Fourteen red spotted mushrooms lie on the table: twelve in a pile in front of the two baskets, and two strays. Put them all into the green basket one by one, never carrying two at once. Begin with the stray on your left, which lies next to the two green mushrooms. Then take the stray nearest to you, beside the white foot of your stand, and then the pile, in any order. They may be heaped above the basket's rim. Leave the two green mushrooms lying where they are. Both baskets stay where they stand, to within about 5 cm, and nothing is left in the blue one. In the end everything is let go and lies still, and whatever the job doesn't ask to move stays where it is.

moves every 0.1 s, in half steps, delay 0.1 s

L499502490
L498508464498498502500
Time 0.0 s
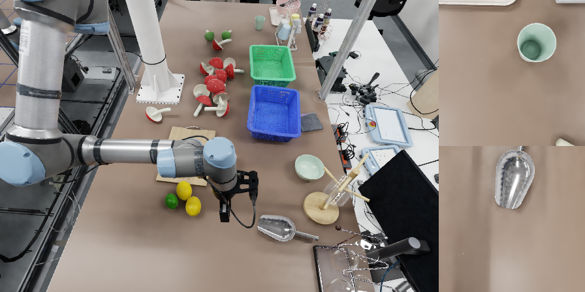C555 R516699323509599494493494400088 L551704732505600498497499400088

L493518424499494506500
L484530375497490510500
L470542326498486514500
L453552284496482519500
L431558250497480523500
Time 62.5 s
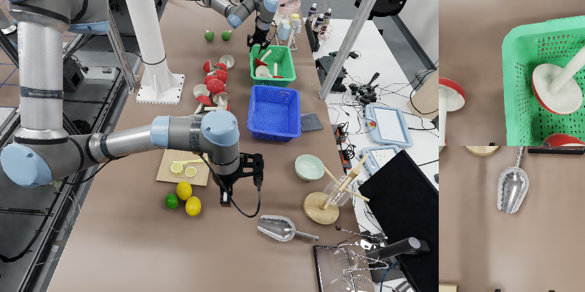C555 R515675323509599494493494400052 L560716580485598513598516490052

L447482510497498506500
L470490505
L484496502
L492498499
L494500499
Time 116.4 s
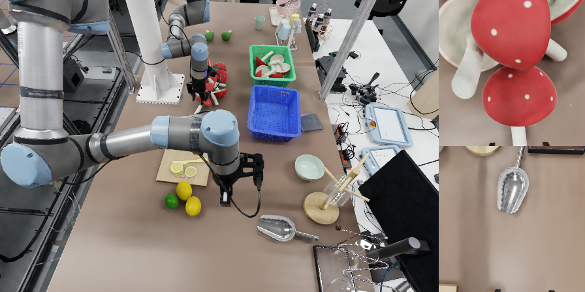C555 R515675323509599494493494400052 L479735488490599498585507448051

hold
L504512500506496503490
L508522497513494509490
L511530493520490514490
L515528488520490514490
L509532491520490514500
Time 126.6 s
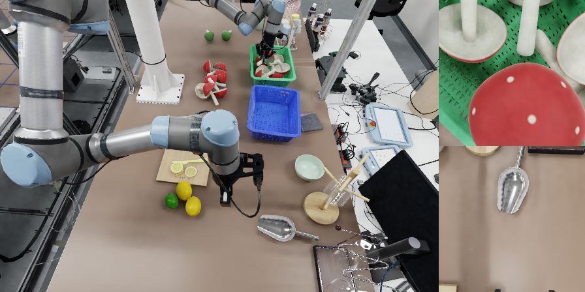C555 R515675323509599494493494400052 L573723561482596477579500438019

L513530490476466517490
L508534497483476512490
L504530500491486509490
L502528500496492504490
L500520500498496502533
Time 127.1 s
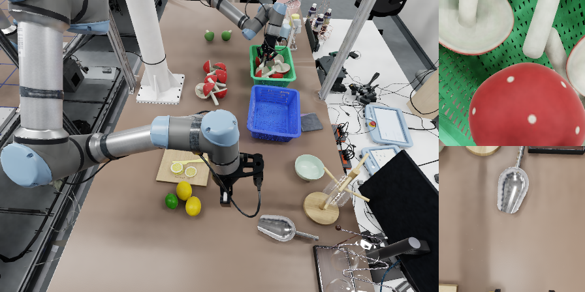C555 R515675323509599494493494400052 L575727559480591464587500451019

L498510496500498502533
L495504494500500500533
L495502494500500500533
L498492496500500500528
L498482498500500500513
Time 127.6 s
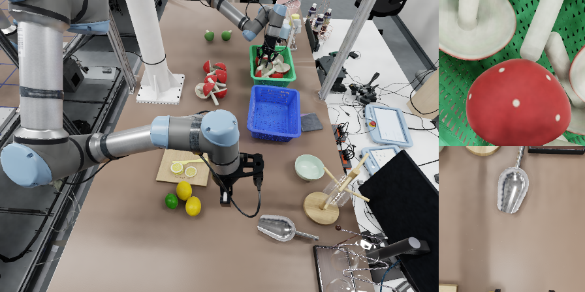C555 R515675323509599494493494400052 L575728560480591463588500452045

L496470496
L494462497
L492456497
L489454495
L487452493
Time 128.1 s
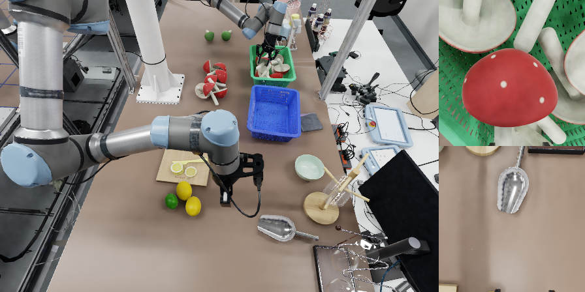C555 R515675323509599494493494400052 L574724559480591463588500452052

L487454493
L485458490
L480460486
L476462483
L473464479
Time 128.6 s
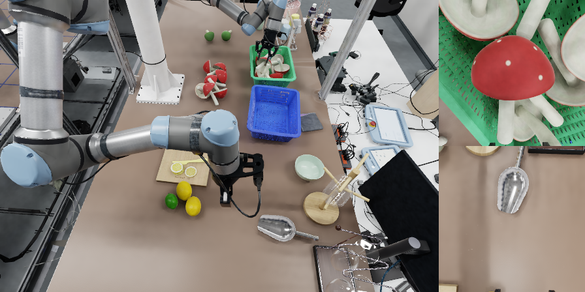C555 R515675323509599494493494400052 L573718558480591463588500452052

L471464477
L471466477
L469468475
L467470474
L467470474
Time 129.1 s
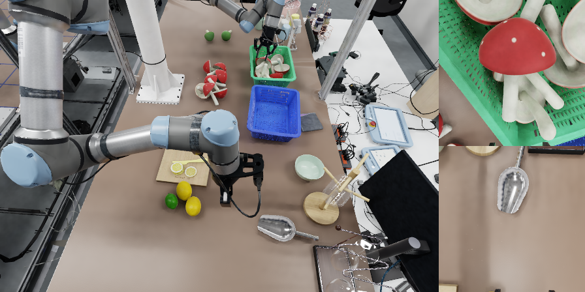C555 R515675323509599494493494400052 L569712555480591463588500452052

L465470474
L465470474
L465472474
L465472472
L465472472
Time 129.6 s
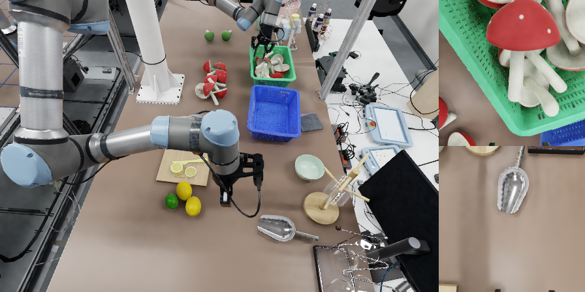C555 R515675323509599494493494400052 L565708551480591463588500452052

L465472472
L465472472
L464472470
L464472470
L464472468
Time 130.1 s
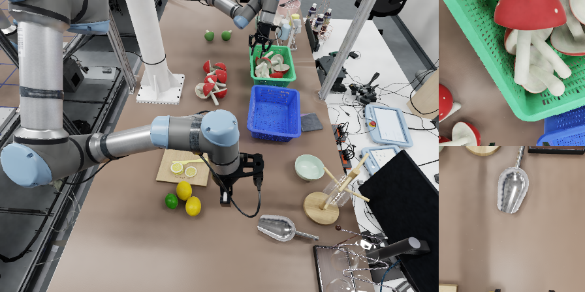C555 R515675323509599494493494400052 L560704548480591463588500453052

L464470468
L464470468
L464470468
L466472470
L473480477
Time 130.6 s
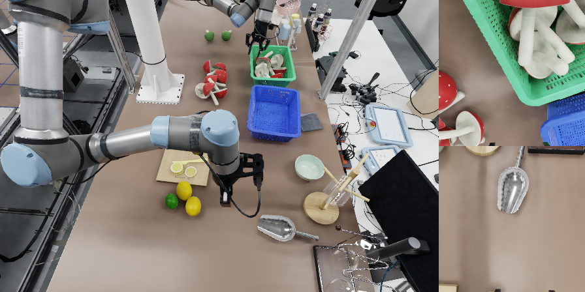C555 R515675323509599494493494400052 L555699544480591463588500453052

L480486484
L487492489
L491496493
L493496493
L495498494
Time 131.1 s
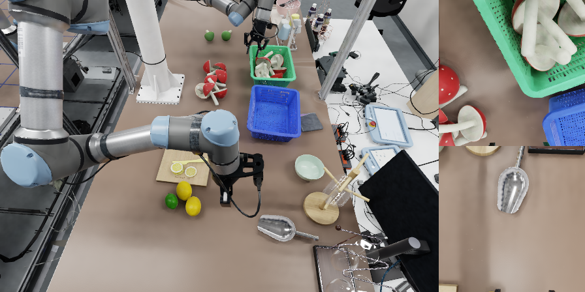C555 R515675323509599494493494400052 L553698542480591463588500453052

L495498494
L498498496
hold
hold
hold
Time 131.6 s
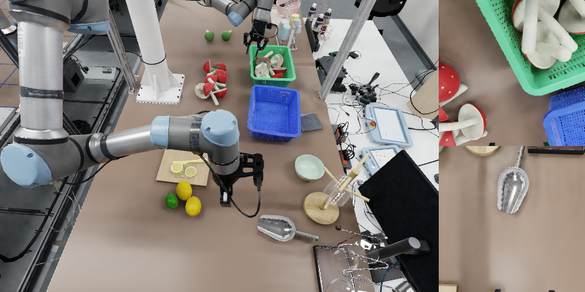C555 R515675323509599494493494400052 L552697541480591463588500452052

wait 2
L500508496502498502500
L495526478509490505500
L487556455519476510500
L473588427534462514500
L454618401546448517500
L430638381560438517500
L402650370570430516500
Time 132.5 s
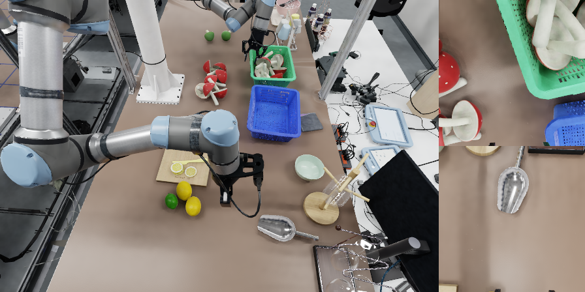C555 R515675323509599494493494400052 L550706533479594471593510466052

L376648367578426511500
L350638372581426505500
L331618383582428499500
L321594398581434491500
L321568414577444485500
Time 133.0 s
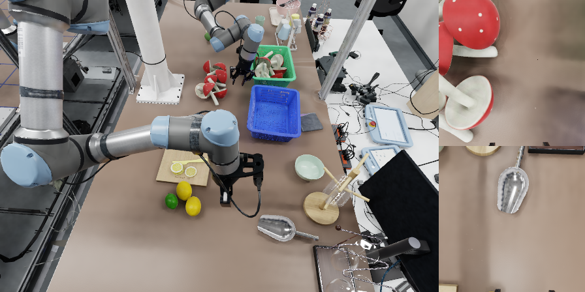C555 R515675323509599494493494400052 L531728514479598502597520509052

L335546430568454482500
L357526448556464481500
L393512464541476485500
L429506478525484489500
L458502489515492494500
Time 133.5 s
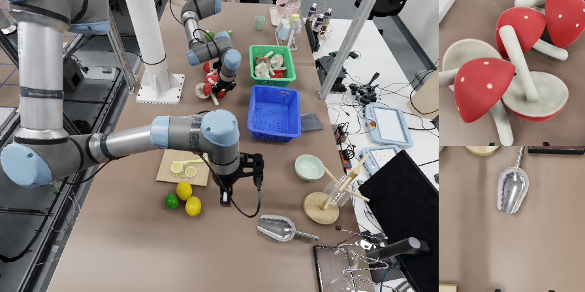C555 R515675323509599494493494400052 L509735504483594530593505536052

L479502494508496497500
L490500497
L496500498
hold
hold
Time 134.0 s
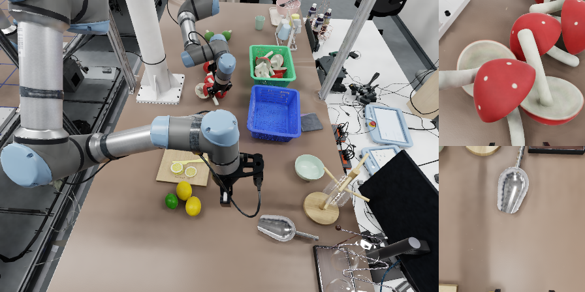C555 R515675323509599494493494400052 L505735502484593534592502539052

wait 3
L500512502
L500524502498500502500
L500536502496498504500
L500542504496498504500
L497546508496498504500
L497548512496498504500
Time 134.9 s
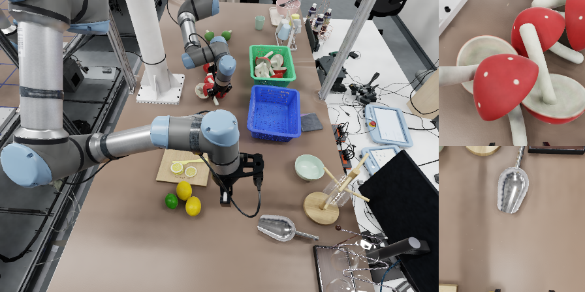C555 R515675323509599494493494400052 L504738502483593533592503539052

L496550515496500504500
L494550517496500504500
L492548517
L490548517
L490544517
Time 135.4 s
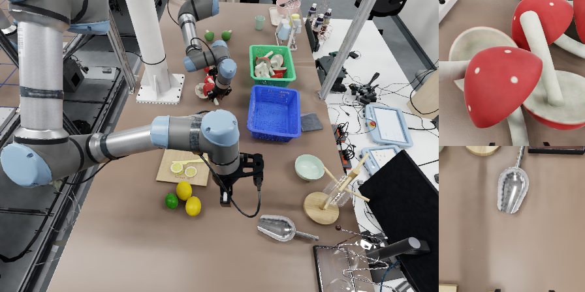C555 R515675323509599494493494400052 L504745503481593531592506539052

L492542517
L494536515
L493532513
L495524511500498500460
L497518508500498500460
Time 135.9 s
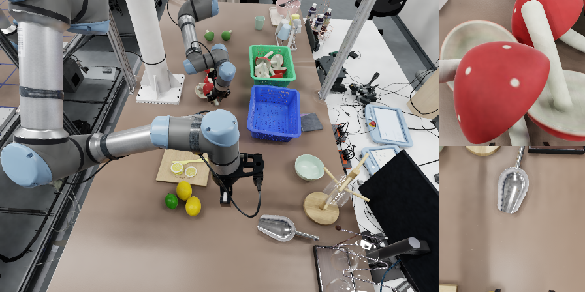C555 R515675323509599494493494400052 L503750505481593531592506539052

L499512508500500500460
L499510506
L499508506500500502460
L499508506500500502473
L499500506500500500480
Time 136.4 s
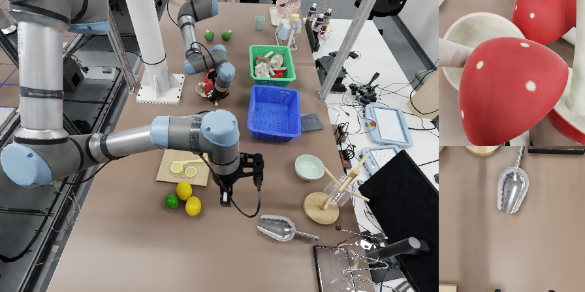C555 R515675323509599494493494400052 L502751506481593530592506539020

L500492504500500500480
L500478504500500500480
L502466504
L502456500
L504450500
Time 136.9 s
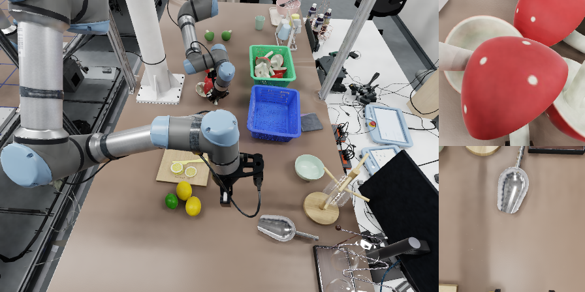C555 R515675323509599494493494400052 L502750506480593530592507539020

L504448500
L504446500
L504446500
L504446500
L504446500
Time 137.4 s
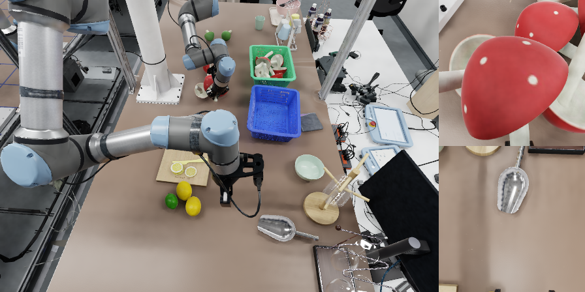C555 R515675323509599494493494400052 L502743506480593530592507539020

L504444500
L504444500
L504444500
L504446500
L504446500
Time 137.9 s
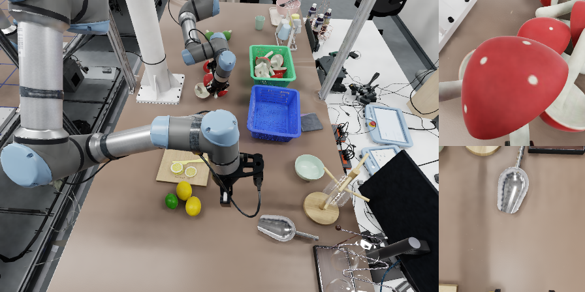C555 R515675323509599494493494400052 L502736506480593530592507539020

L504444498
L504444498
L506448497
L506450495
L506460495
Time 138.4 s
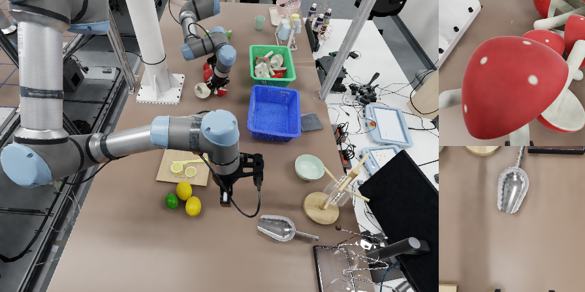C555 R515675323509599494493494400052 L502729507480593531592507539020

L504470496
L504480496
L503486494
L503488494
L503490494
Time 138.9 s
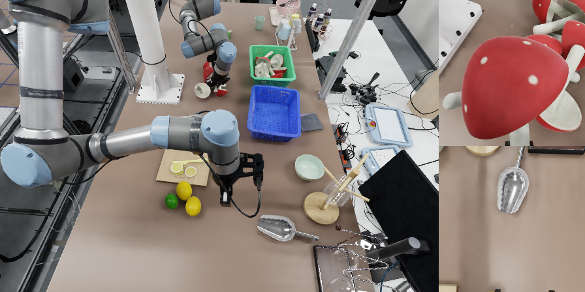C555 R515675323509599494493494400052 L502726507480593531592507539020

L504490496
L504492498
L502496498
hold
hold
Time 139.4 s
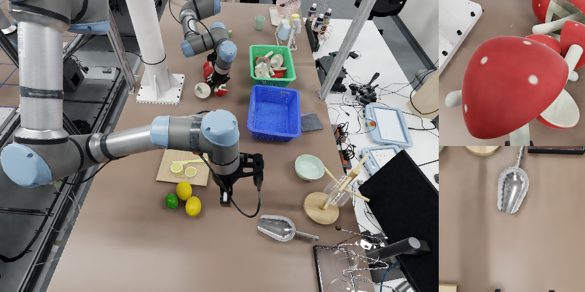C555 R515675323509599494493494400052 L502725506480593530592507539020

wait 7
L508502501
L532504500492498499490
L570504500481498496490
L621502500467498494490
L668496505455498491490
L707482512444500488490
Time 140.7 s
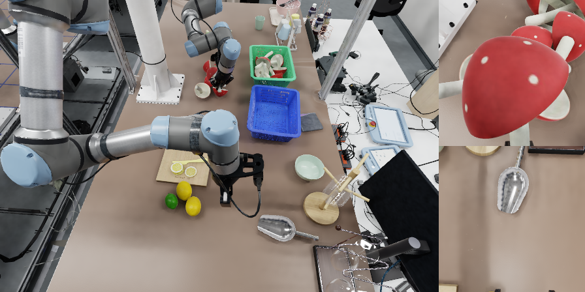C555 R515675323509599494493494400052 L509725506481595524591508540020

L739460527436504483490
L757436543429508480490
L702442539444508482490
L704420555443512478490
L698402572443516476490
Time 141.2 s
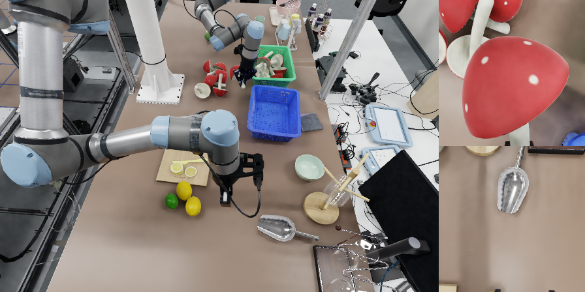C555 R515675323509599494493494400052 L542720509489599493593513535020

L702380591440520473490
L658398578453516477490
L645388588455518475490
L628386594459520475490
L616384597461520472490
